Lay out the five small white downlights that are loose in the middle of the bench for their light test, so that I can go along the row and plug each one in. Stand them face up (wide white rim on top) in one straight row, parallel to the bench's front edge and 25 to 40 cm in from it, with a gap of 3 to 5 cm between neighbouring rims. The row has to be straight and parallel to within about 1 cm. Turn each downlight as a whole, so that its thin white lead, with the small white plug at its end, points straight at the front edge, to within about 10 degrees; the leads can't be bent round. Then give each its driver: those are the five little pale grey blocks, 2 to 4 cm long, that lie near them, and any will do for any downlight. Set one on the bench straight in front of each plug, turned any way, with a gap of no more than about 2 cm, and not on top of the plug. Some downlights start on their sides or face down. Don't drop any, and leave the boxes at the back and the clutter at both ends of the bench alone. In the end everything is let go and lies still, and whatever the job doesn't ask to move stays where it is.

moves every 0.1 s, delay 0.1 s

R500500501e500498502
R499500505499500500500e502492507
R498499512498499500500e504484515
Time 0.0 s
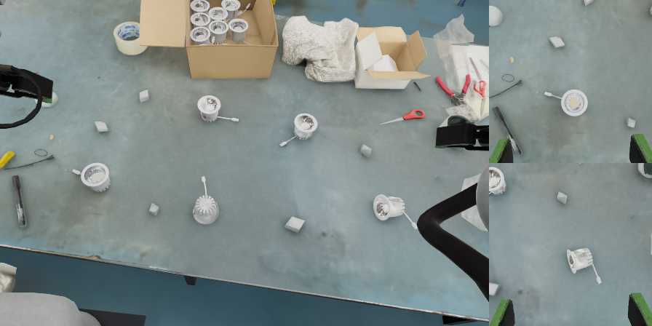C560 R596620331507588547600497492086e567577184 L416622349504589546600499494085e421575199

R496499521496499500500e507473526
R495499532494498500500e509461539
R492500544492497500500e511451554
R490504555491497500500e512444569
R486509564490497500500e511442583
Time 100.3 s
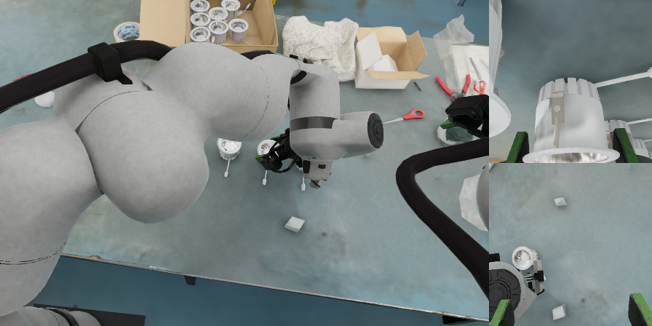C560 R596620331507588547572528437086e567577184 L526707378450580534443499418064e471588308

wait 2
L500500500500500500522
L500500500500500500522
L500500500500500500522
L500500500500500500515
L500499499500500500507
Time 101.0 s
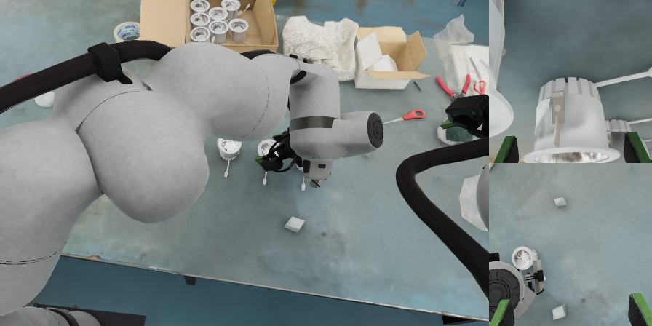C560 R596620331507588547572528437086e567577184 L526707378450580534443499418082e471588308

L499498499
L499487499
L499476499
L499454499
L498434497
L495443494
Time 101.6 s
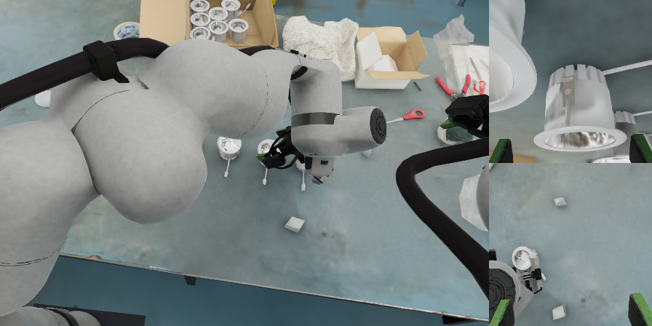C560 R596620331507588547572528437086e567577184 L527702380452580536443502418085e470586308

L494459490496500501500
L492480487495500501500
L490495485494500502500
L489500484494499502500
L490499485494499502500
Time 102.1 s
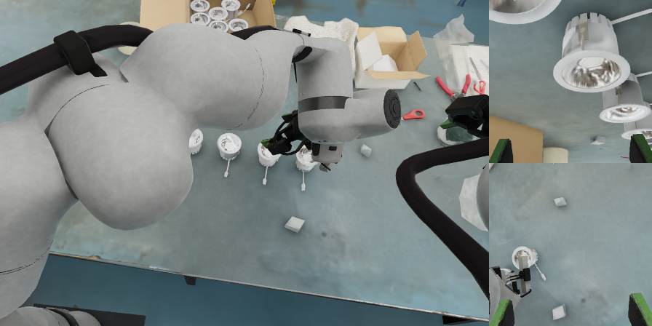C560 R596620331507588547572528437086e567577184 L528690381452579538442504418085e468580305

L492497489495499501500
L495495493
L497494496
L499496498
L500498499
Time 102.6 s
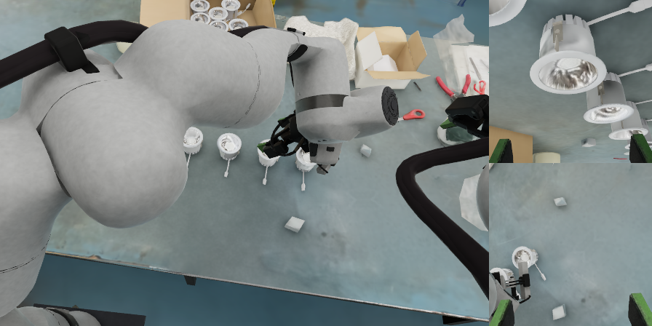C560 R596620331507588547572528437086e567577184 L526690378451580533443499418085e467579305

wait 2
L501502501
L501502501
L501501502
L501501502
L501501502
L501501502
L501501502
L494503504499499500500e498500502
L473506512495496498500e488496506
L442511522490490494500e473490511
L407516532485485489500e455482514
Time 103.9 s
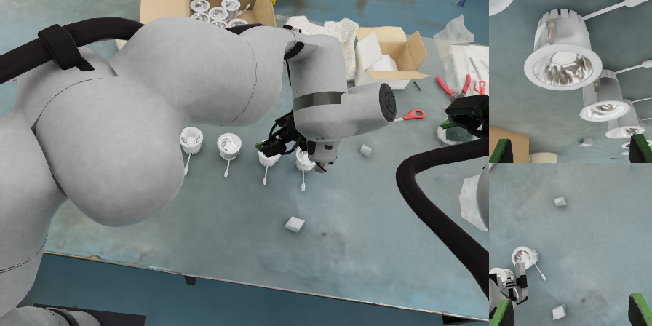C560 R596620331507588547572528437086e567577184 L522690379450581530445497416085e464578305

L377516538483480482500e437474512
L403509528488485484500e448476506
L392505522491482480500e442472498
L383501512494478477500e439469489
L362499507497472474500e434466480
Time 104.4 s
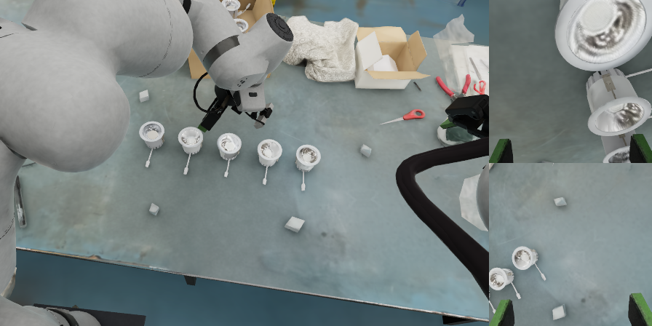C560 R596620331507588547572528437086e567577184 L483696395461592501467487407085e446573312

L393497503500479480500e450472480
L387494498505478481500e451473474
L392492491509476482500e457474469
L390491485511475483500e460475466
L396489483512477487500e466478466
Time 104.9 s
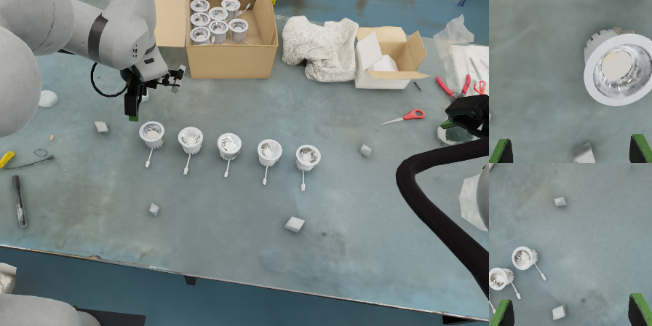C560 R596620331507588547572528437086e567577184 L436696400489599491497491400085e426566308

L424490483510483492500e477483472
L463492487507491496500e490488480
L494494493505497498500
L509496499503500500500
L509497501
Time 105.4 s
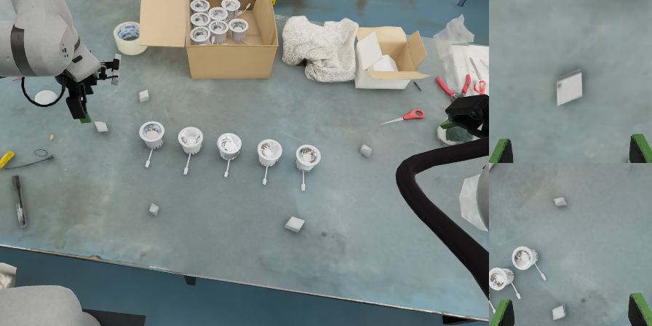C560 R596620331507588547572528437086e567577184 L410694396500600497515497401085e417561302

L507498501
L504498501
L502498500
L501498500
hold
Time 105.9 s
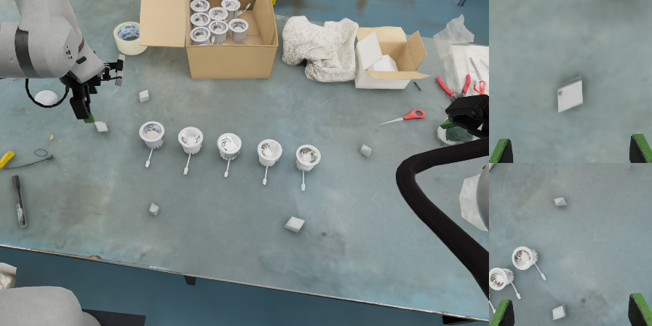C560 R596620331507588547572528437086e567577184 L412694397500600499514499401085e418561301

hold
hold
hold
hold
hold
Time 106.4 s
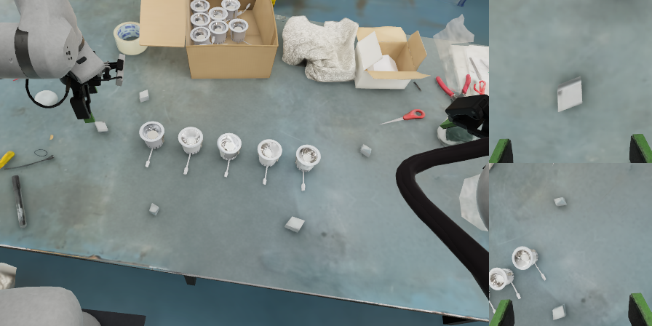C560 R596620331507588547572528437086e567577184 L413694396500600500514500401085e418560301

L500512500500500500476
L500522500500501500476
L501532501500502500479
L501540502500502500489
L500543503
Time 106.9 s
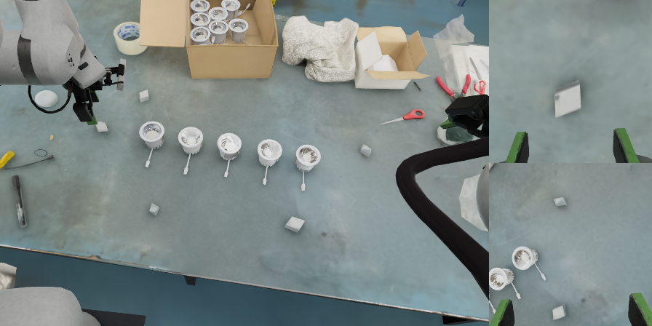C560 R596620331507588547572528437086e567577184 L413698396500600500514500401063e418561302

L499543504
L499541504
L498538505
L498527505
L498517506
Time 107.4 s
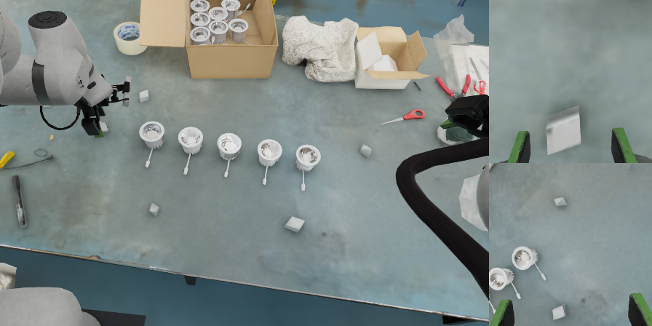C560 R596620331507588547572528437086e567577184 L413711395500600500515500401062e417566310

L498509507
L498505508
L497504508
L497504507
L498505504499502500460
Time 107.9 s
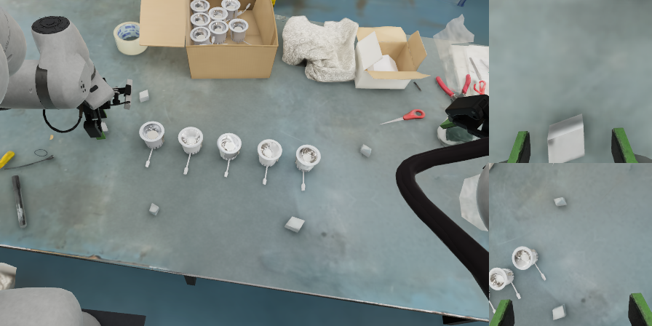C560 R596620331507588547572528437086e567577184 L413714396500600501514501401062e417568312

L498504501499502500460
L499502499499501500460
L499500498499501500460
L499498498499501500460
L499498498499500500468
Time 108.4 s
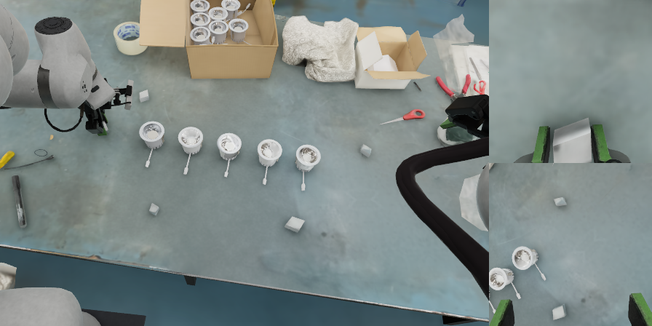C560 R596620331507588547572528437086e567577184 L413715397500600500513500401030e417570313

L499498498499500500472
L500498498499500500472
L500486498499500500472
L500473498
L500461499
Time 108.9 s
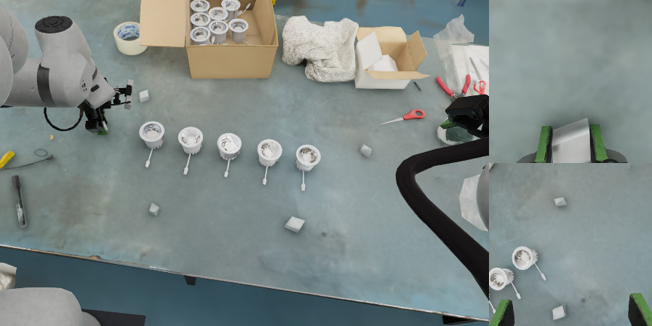C560 R596620331507588547572528437086e567577184 L413714397500600500513500401028e417569313

L500453498
L501463496
L502476495
L503489494
L503498493
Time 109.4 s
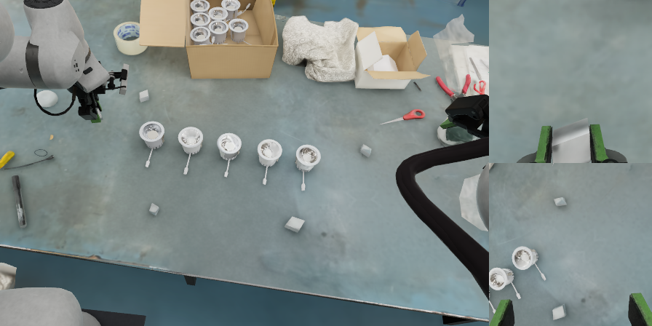C560 R596620331507588547572528437086e567577184 L412702398499600500513500401028e417564307

L503500493
L503500493
L503499495
L503498497
L503497499
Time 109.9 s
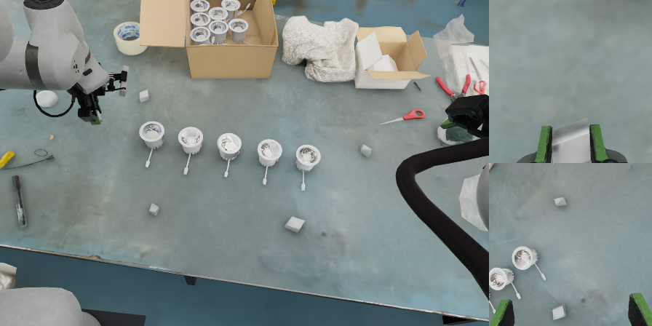C560 R596620331507588547572528437086e567577184 L412703397499600499513499401028e417564306

L502497500
L502498501
hold
hold
L501502501
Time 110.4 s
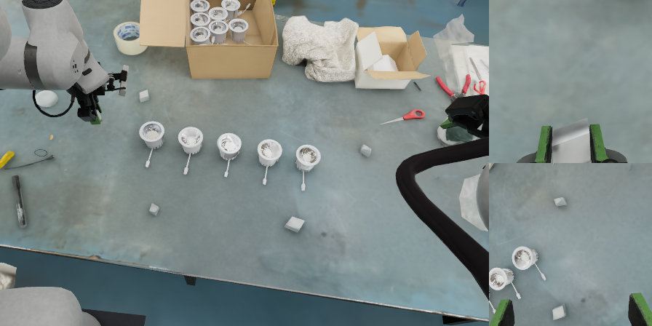C560 R596620331507588547572528437086e567577184 L413702396499600499512499401028e417563305

L500502501
L500502501
L500501502
L500501502
L500501502
hold
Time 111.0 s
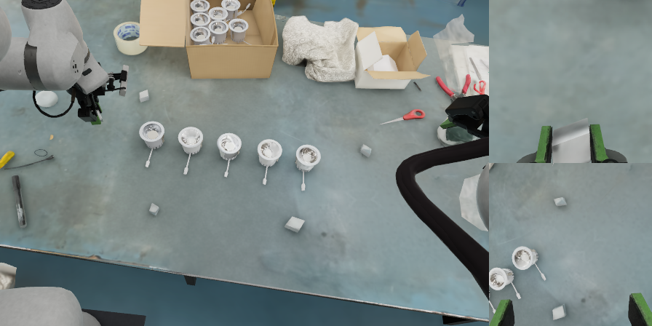C560 R596620331507588547572528437086e567577184 L413702396500600499513499401028e418563305

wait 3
L508501492500493500490
L517501484500485500490
L524501476500479500490
L530498472500475500490
L532494469500474501490
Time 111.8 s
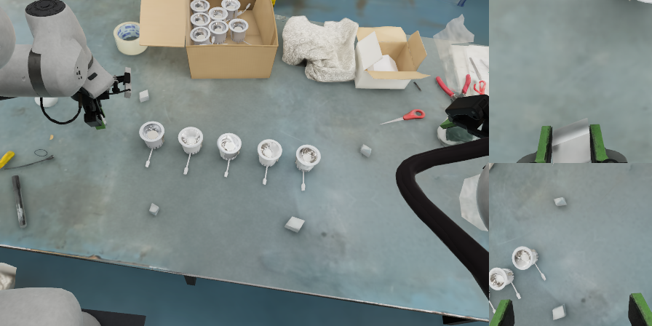C560 R596620331507588547572528437086e567577184 L416704393501600499525499403028e419563304

L531492468501473501490
L529491468501472502490
L527492467501472501490
L526492467500472501490
L526493468500472501490
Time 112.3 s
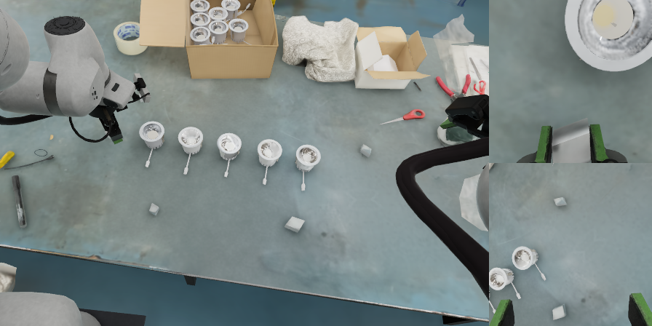C560 R596620331507588547572528437086e567577184 L428704382501600499553499415028e423559298

L526493469500472501490
L527493469501472501490
L527494469501472501490
L527494469501472501490
L527499470501472501490
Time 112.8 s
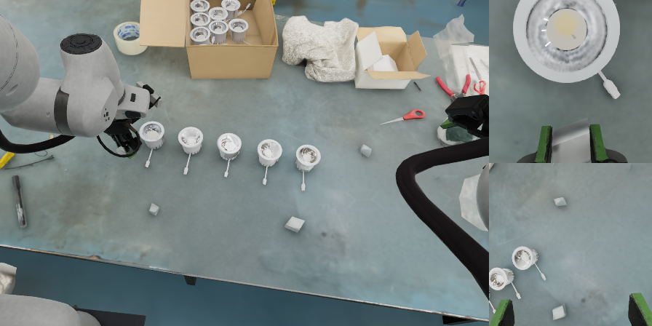C560 R596620331507588547572528437086e567577184 L437704371501600499577499437028e426556292

L526502472501474501490
L519502479501480501490
L514508486501486501490
L509511491501489501490
L507513494501491501490
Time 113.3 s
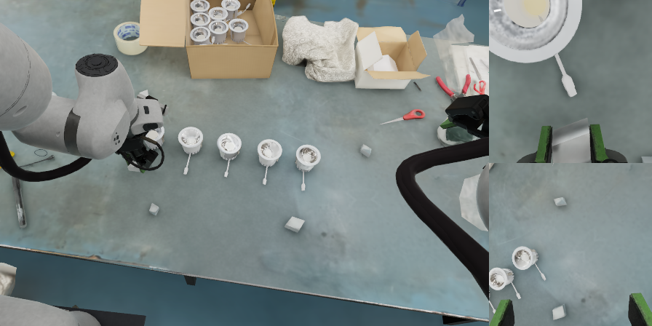C560 R596620331507588547572528437086e567577184 L445706362501600499590499457028e428555289

L506512497500493501490
L505513500500496501490
L504512502500497501490
L504512503
L504512503
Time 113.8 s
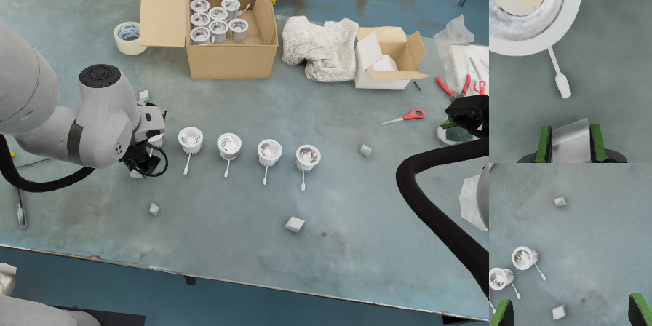C560 R596620331507588547572528437086e567577184 L445710360501600499592499461028e428556291

L504512504
L503512504
L503510504
L503507505
L503504505
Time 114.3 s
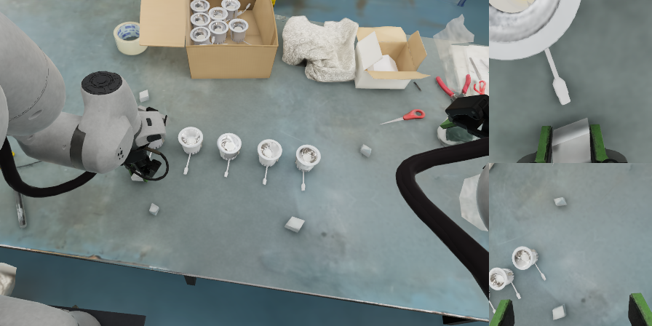C560 R596620331507588547572528437086e567577184 L445714360501600499592499461028e429557294

L503502506
L503501506
L503501506
L503501506
L502501504
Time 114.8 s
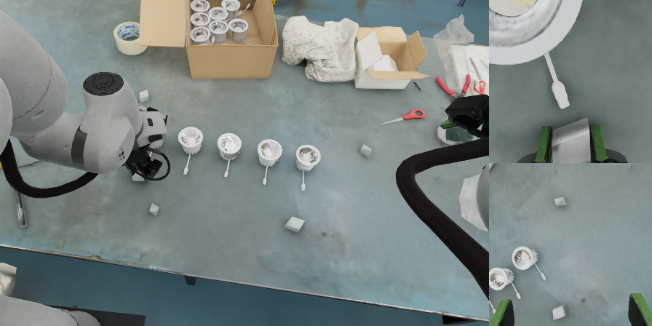C560 R596620331507588547572528437086e567577184 L446714360501600500593499463028e429558295

L500501502
hold
hold
hold
hold
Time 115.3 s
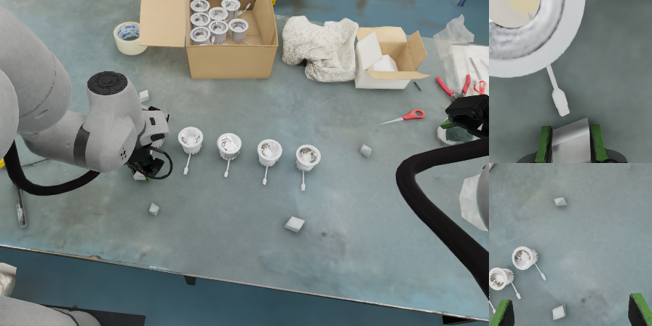C560 R596620331507588547572528437086e567577184 L446715361500600500593500463028e430558296

hold
hold
L500499499500500500524
L500499499500500500524
L500499499500500500524
L500499499500500500517
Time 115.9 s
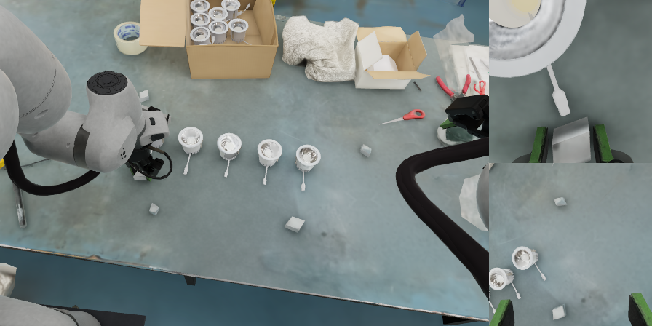C560 R596620331507588547572528437086e567577184 L446715361500600500593500463039e430558296

L500497499500500500508
L500496499
L500483499
L500469499
L501451495500500500510
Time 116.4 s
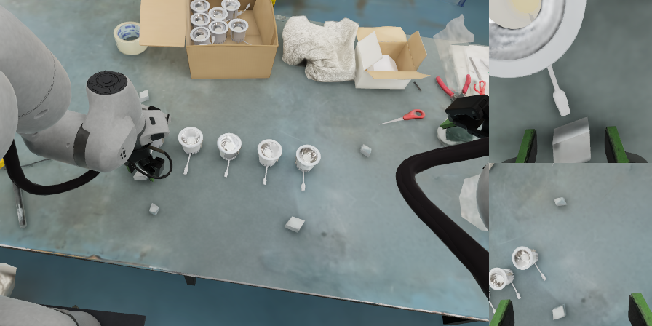C560 R596620331507588547572528437086e567577184 L446714362500600500593500463052e430557294

L503438491500499500510
L508441480500498500508
L512451469500496500500
L517469457499495499500
L519482451499495499500
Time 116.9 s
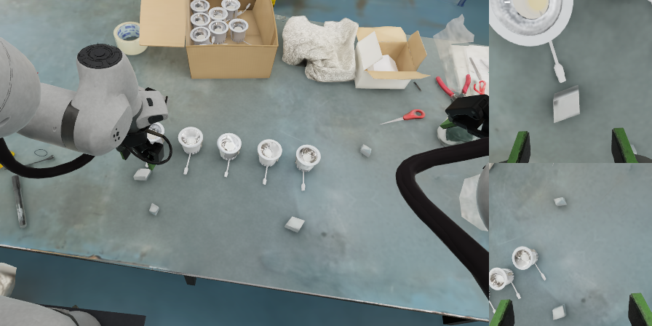C560 R596620331507588547572528437086e567577184 L448697360499600501594501465062e427551278

L519492451499494499500
L517495455499494499500
L515496462499495498500
L510496473500496498500
L509496478500497498500
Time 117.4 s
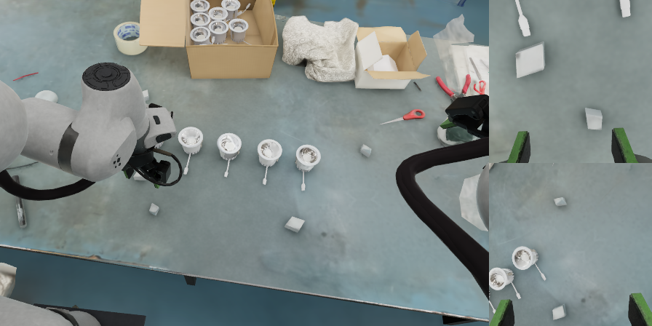C560 R596620331507588547572528437086e567577184 L453694346498600500595502470062e426549266

L508497480500497498500
L509497481500497498500
L510498482499497498500
L509498483500497498500
L509498484500497498500
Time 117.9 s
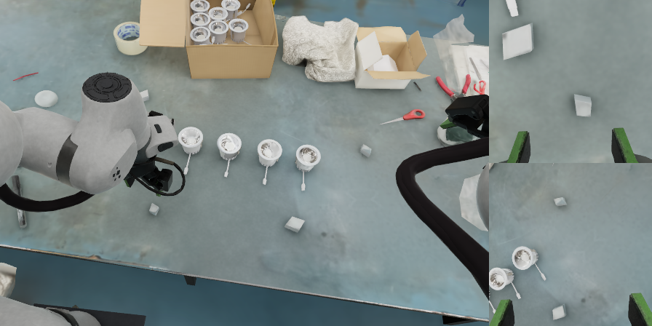C560 R596620331507588547572528437086e567577184 L454694341499600500596502472062e425549261

L509498484500497498500
L508497486
L507497489
L505497491
L504498493
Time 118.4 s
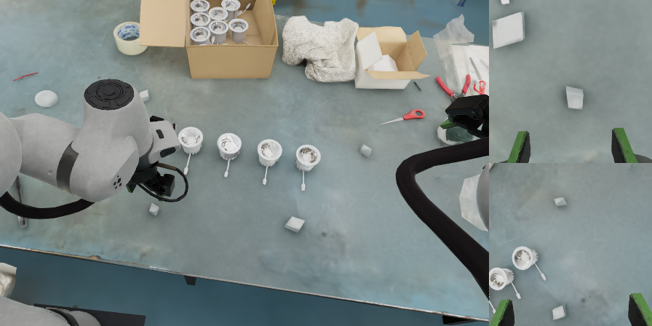C560 R596620331507588547572528437086e567577184 L456694338499600501596501474062e425549259

L504498493
L505499494
L505499494
L504499495
L502499496
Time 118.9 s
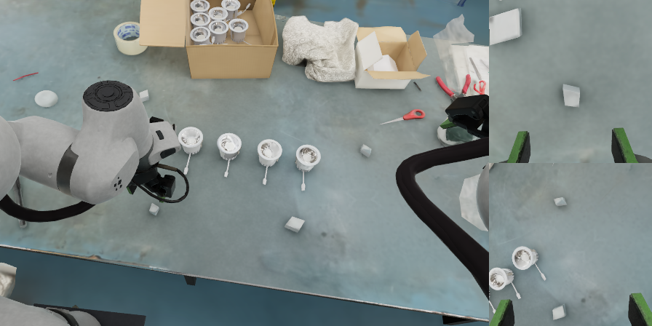C560 R596620331507588547572528437086e567577184 L456694337500600500597500475062e425549258

L500499498
hold
hold
hold
hold
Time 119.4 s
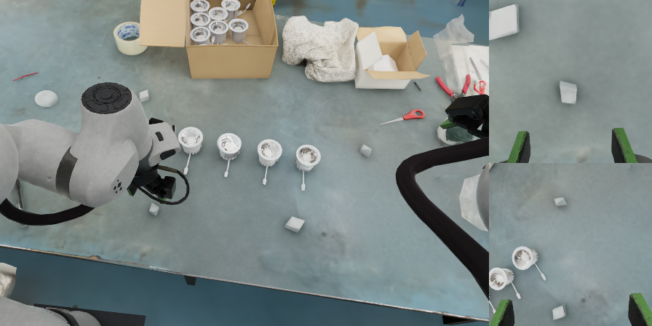C560 R596620331507588547572528437086e567577184 L457693336500600501597500476062e424549256

hold
L500511501499502500500
L499522502
L499533503499503500500
L500541505
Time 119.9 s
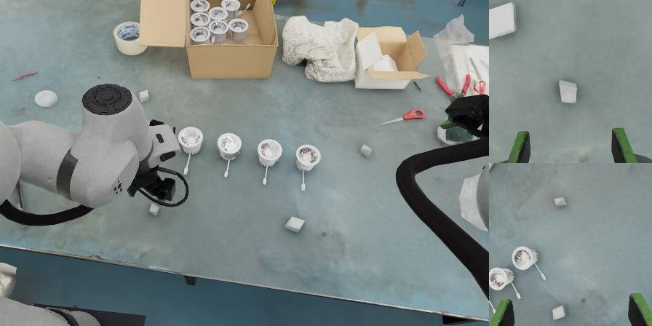C560 R596620331507588547572528437086e567577184 L457695336500600500596500474062e425549259

L500545506
L499547506500502501500
L499544507
L499542507
L501531508
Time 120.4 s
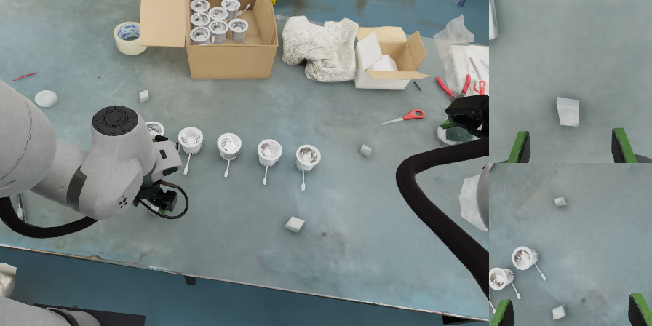C560 R596620331507588547572528437086e567577184 L456708335500600499595500470062e429551274

L502521509
L502512510
L501507510
L500504510
L499504507
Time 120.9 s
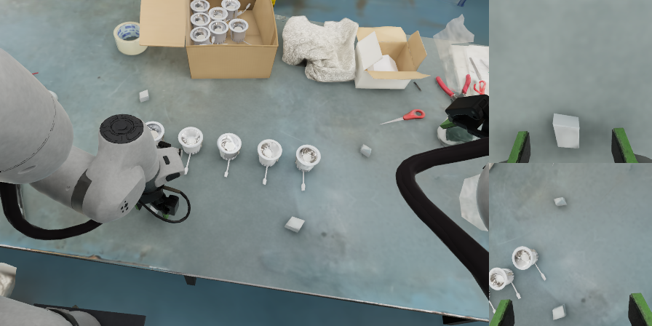C560 R596620331507588547572528437086e567577184 L457713336500600499595500470062e431553282

L499504504501499500460
L500504502500500500460
L500502500500500500460
L501500500500500500460
L500499500500500500460
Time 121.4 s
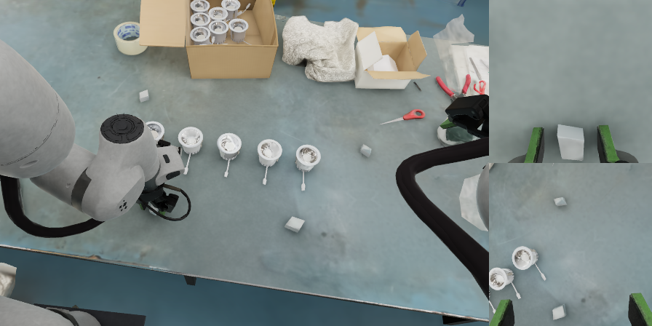C560 R596620331507588547572528437086e567577184 L456715337500600500596500471036e431554285

L500499500500500500468
L500499499500500500477
L500499499500500500481
L500499499500500500481
L500499499500500500481
L500486499
L500474499
L500462499
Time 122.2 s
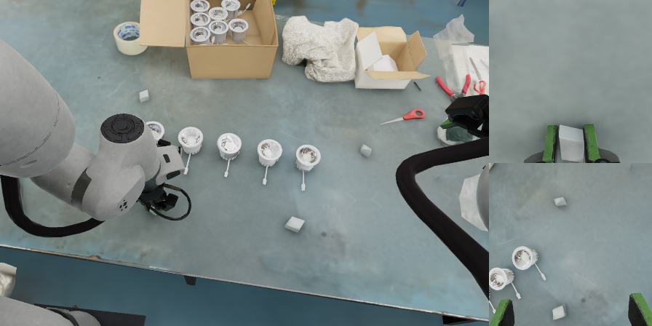C560 R596620331507588547572528437086e567577184 L457714338500600500596500472019e431553284

L499453497
L499461495
L499473493
L499485490
L500494488498502499490
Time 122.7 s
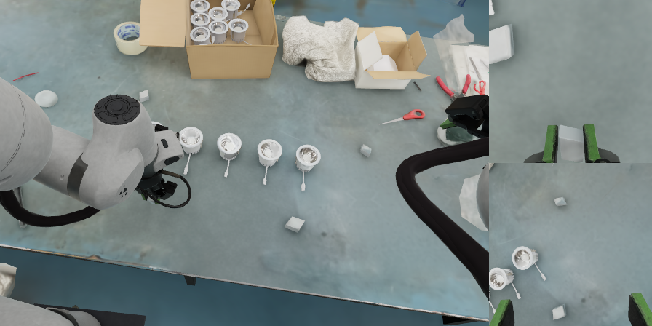C560 R596620331507588547572528437086e567577184 L457703340499600502596501473019e429550271

L501498489498502499490
L501498490498502499490
L501498492
L501497495
L501497498
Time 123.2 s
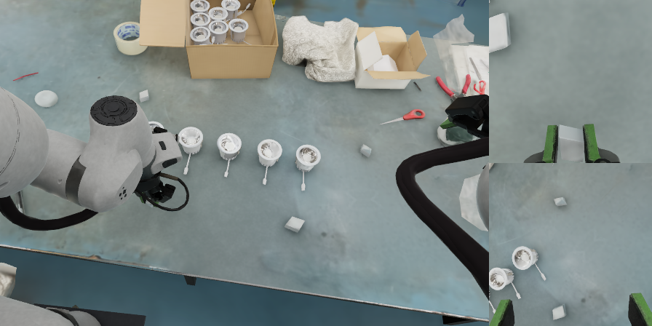C560 R596620331507588547572528437086e567577184 L456703338500600500596500472019e428550269

L501498499
hold
hold
hold
hold
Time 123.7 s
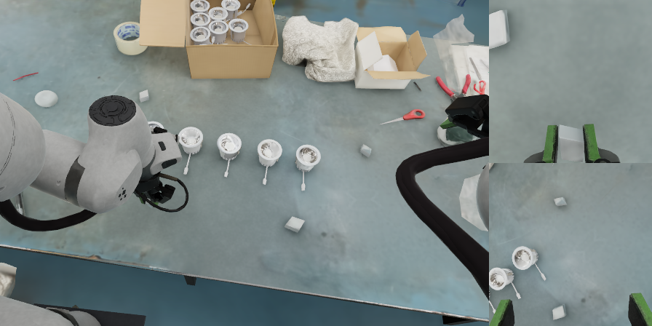C560 R596620331507588547572528437086e567577184 L456702337500600500596500471019e428550267

hold
L508501511500498500490
L515501522500496500490
L522501532499493500490
L526503538499492500490
L527506540498491501490
L526509541498491501490
L524515540498491502490
